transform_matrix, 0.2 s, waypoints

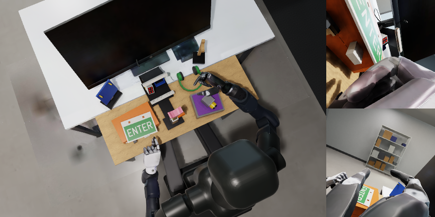R 392 -95 340, -7 98 17, 92 0 39, 34, tips 16 90 172, 17 140 186, 0 92 117, -19 97 120, -36 104 117. L 301 161 97, 91 -39 -13, 2 -27 96, 32, tips -3 92 164, -2 143 176, 10 97 113, 24 100 112, 41 104 109. Camera 177 167 1456, 18 -8 -98, -44 -90 0
right matrix: -0.384 0.920 -0.073 0.392 -0.185 0.001 0.983 -0.095 0.905 0.391 0.169 0.340; gripper: 0.034; thumb: 0.016 0.090 0.172; index: 0.017 0.140 0.186; middle: 0.000 0.092 0.117; ring: -0.019 0.097 0.120; little: -0.036 0.104 0.117
left matrix: 0.414 0.019 0.910 0.301 0.879 -0.269 -0.394 0.161 0.238 0.963 -0.128 0.097; gripper: 0.032; thumb: -0.003 0.092 0.164; index: -0.002 0.143 0.176; middle: 0.010 0.097 0.113; ring: 0.024 0.100 0.112; little: 0.041 0.104 0.109

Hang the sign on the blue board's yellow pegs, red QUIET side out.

right matrix: -0.384 0.920 -0.074 0.392 -0.184 0.002 0.983 -0.095 0.905 0.391 0.169 0.339; gripper: 0.033
left matrix: 0.350 0.057 0.935 0.307 0.928 -0.154 -0.338 0.164 0.125 0.986 -0.107 0.096; gripper: 0.030
